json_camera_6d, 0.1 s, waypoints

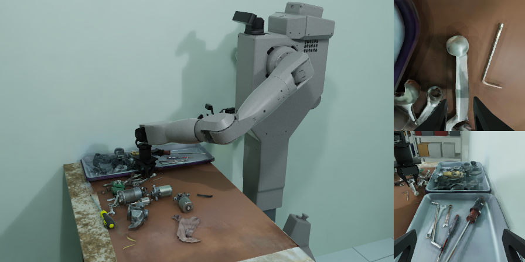R 1 -21 2119, -91 32 -26, -36 -32 88, 89. L -239 208 1872, 0 94 34, 79 21 -57, 27. Camera 868, 0 -94 -34
{"right": {"position": [0.001, -0.021, 2.119], "rotation": [-0.200, -0.891, -0.408, -0.364, -0.319, 0.875], "gripper": 0.089}, "left": {"position": [-0.239, 0.208, 1.872], "rotation": [0.612, -0.270, 0.744, 0.791, 0.213, -0.573], "gripper": 0.027}}

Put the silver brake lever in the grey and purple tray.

{"right": {"position": [0.001, -0.021, 2.118], "rotation": [-0.198, -0.891, -0.408, -0.366, -0.319, 0.874], "gripper": 0.089}, "left": {"position": [-0.239, 0.219, 1.874], "rotation": [0.612, -0.268, 0.744, 0.791, 0.214, -0.574], "gripper": 0.028}}
